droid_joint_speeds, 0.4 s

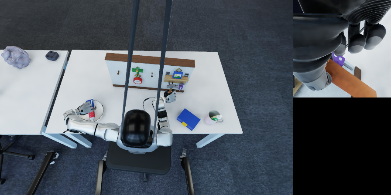R joints -26 -4 10 0 12 70 -72, 397 -186 121, 98 8 -18, 11 -98 17, 20, tips -41 77 128, -38 110 128, -32 75 77, -47 78 73, -57 81 60. L joints -37 98 -103 28 58 -1 77, 211 372 86, 38 14 -91, 45 -89 5, 64, tips 8 61 135, 6 139 130, 14 81 76, 29 84 75, 42 84 66. Camera -196 -47 1057, 48 3 -88, 9 -100 2

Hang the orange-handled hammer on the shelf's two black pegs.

[-0.32, 0.03, -0.03, 0.65, -0.04, -0.33, 0.03, 1.00, 0.000, 0.000, 0.000, 0.000, 0.000, 0.000, 0.000, 0.000, 0.000, 0.000, 0.000, 0.000, 0.000, 0.000, 0.000, 0.15, -0.21, -0.03, 0.16, -0.11, 0.14, 0.04, 0.21, 0.000, 0.000, 0.000, 0.000, 0.000, 0.000, 0.000, 0.000, 0.000, 0.000, 0.000, 0.000, 0.000, 0.000, 0.000]
